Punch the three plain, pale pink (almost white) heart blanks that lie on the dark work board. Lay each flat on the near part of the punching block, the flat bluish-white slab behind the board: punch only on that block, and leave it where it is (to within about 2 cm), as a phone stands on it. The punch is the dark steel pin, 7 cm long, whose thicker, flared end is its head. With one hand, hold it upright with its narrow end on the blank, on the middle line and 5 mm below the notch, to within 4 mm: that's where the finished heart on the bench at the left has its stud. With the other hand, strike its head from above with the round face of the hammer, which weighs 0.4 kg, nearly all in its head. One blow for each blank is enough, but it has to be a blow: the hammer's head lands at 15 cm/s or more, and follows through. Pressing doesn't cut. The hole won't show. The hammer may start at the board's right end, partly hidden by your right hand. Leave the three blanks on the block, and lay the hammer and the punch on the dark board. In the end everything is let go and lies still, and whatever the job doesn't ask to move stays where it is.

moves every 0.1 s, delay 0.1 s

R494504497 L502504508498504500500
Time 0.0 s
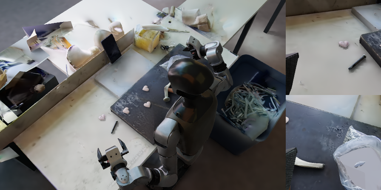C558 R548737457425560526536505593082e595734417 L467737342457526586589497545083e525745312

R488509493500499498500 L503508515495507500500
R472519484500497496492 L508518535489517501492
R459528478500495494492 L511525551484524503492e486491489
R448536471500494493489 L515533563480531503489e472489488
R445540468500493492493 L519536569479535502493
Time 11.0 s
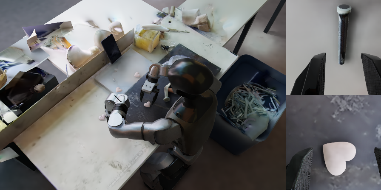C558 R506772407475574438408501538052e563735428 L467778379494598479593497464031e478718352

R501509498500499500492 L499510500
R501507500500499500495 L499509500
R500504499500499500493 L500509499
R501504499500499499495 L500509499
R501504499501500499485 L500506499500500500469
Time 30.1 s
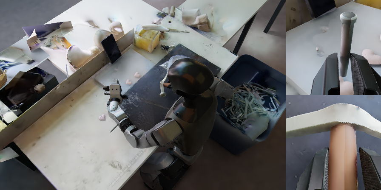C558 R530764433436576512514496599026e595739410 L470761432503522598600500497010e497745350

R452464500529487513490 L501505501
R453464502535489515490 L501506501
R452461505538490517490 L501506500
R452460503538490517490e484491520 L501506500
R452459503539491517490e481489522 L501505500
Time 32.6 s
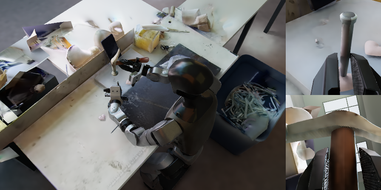C558 R472727437405486528519403516025e562732430 L470766432503522598600500497010e497744352

hold
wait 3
R503501495503500500490
R505501490505499500490
R506502487505499500490
R505503488
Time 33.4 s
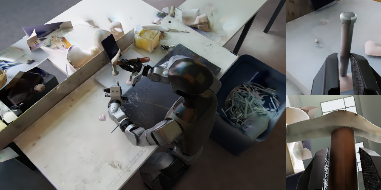C558 R473726436405485527520403513025e562732430 L470766432502522598600500497010e497744352

R503549493
R501596496
R500583498500500496490
R503539499501499496490
R504514498499499490490
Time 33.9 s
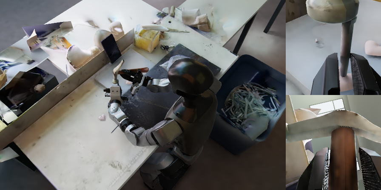C558 R473741433407475527529405510025e561738424 L470766432502522598600500497010e497744352

R505503499498500490490
R504505498498500492490
R503507498498501495490
R501508498498500497490
R501509498498500497490
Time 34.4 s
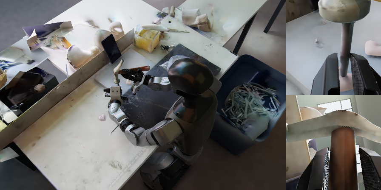C558 R474741434405482526521403510025e563737426 L470766432502522598600500497010e497744352

R501509498498500497490
R501509498498500497490
R501508498498500498490
R501508498
R501508498
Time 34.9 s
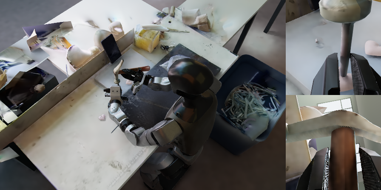C558 R474741434405482527522403510025e563737426 L470766432502522598600500497010e497744352

R500507499499499497490
R500506499
R500506499
R500505500
R500505500
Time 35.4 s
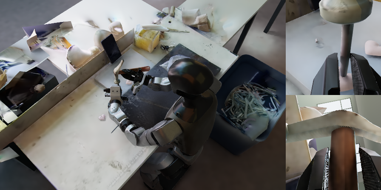C558 R475741433405481527522403510025e563737426 L470766432502522598600500497010e497744352

R500505500
R501491500
R501477500
R501472500 L500493500
R501468502500502503490 L500487500
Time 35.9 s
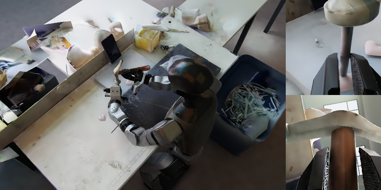C558 R475740432404488525515402512025e564736427 L470766432502522597600500497010e497744352

R506461509502503506490 L503482503
R512454516503503508490 L505478507
R516456520503503510490 L512477515503500502491
R518464520503503510490 L518479521503500502491
R518470519503503510490 L521485524503500502491
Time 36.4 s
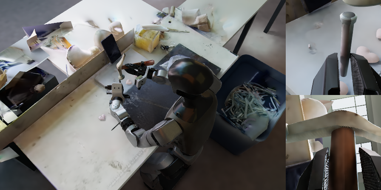C558 R480735437404494529511402514025e569732430 L474763434504526597600498496010e498745351

R518469520503503510490 L520487524503499503491
R515468517504502511490 L516490521504499503491
R513468515504502511490 L512492517504500503491
R507470509504501511490 L506493512504500503491
R502471505504501510490 L504493509504500503491
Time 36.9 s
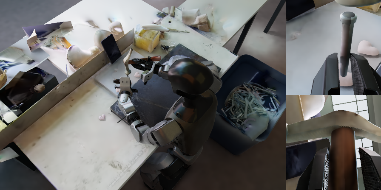C558 R487734444405494532511402514025e576729431 L483763442504526597600498496010e502745356

R499473503504501510490 L501493507504499503491
R500474503504501509490 L499492506504499503491
R500474504505501509490 L498491505504500503491
R500474504505501509490 L499490505504500503491
R499479503504501508490 L499489505504500503491
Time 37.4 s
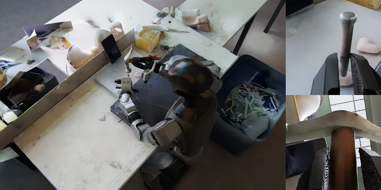C558 R487731445406491532514402514025e577729432 L483765443503526596600498497010e502745357

R500487501503500505490 L499488504505500503491
R500493500 L499487504505500502491
R500497499 L499487504505500502491
L499488504504500502491
L499489504503500502491
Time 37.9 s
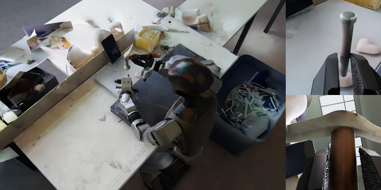C558 R487727445406485532520403511025e577728432 L483764443503525597600499497010e502745357

L499492503
L500496501
hold
hold
hold
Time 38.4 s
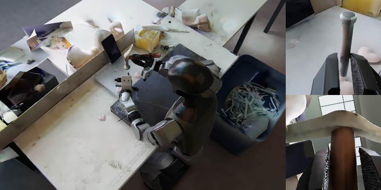C558 R487727445406484531520403511025e577728432 L483762444503523597600501497010e502745358

hold
L500505500
L501509501
L501510501
L501507501
L500505501
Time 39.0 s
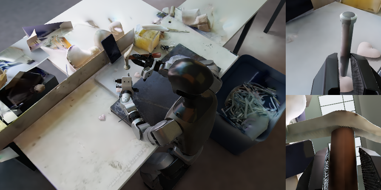C558 R487727445406484532520403511025e577728432 L484764444503523597600500497010e502745358

L500504501
L500503501
L501503501
L501502501
L500503500
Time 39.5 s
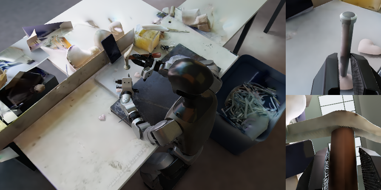C558 R487727445406484532520403511025e577728432 L484766444503523597600500497010e503745359

L500503500
L500503500
L500503499
L500503499
L500503499
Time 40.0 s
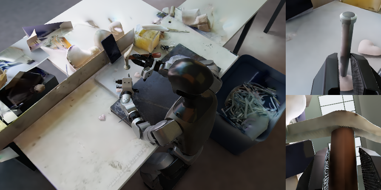C558 R487727445406484532520403511025e577728432 L484766445503522597600501497010e503744359

L500503499
L500503499
L500502499
L500502499
L500502499
L500502499
L500502499
L500502500
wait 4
R502547501
R505595502
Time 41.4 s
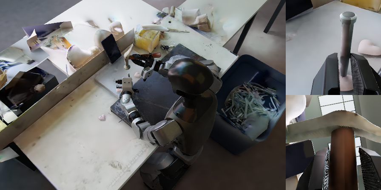C558 R487728445407483532521403510025e576729432 L484766445503522597600501497010e503744359

R505583501499500497490
R505540500500500495490
R504502499497500489490
R504477499496500489490
R505471500496501493490 L500494499
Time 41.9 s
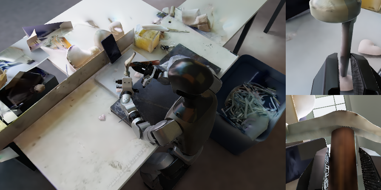C558 R488741446407480530523403507025e574734428 L484766445503522597600501497010e503744359

R503467500496501500490e509493503 L500488499
R508474508497501501490 L503482503
R516479519498503500490 L506478508
R521487525498503500490 L513477516504500501491
R521493523497502501490 L518479522504499501491
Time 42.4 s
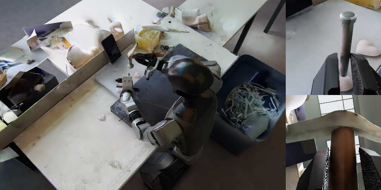C558 R492729450407484533519402508025e581728431 L485764445502526596600499498010e503745359

R519497521497502501490 L520482525504499502491
R517497521498503501490 L520487525503499503491
R510498514498502501490 L517493521503499502491
R505499508 L514493517504499502491
R502501504 L508494512504499502491
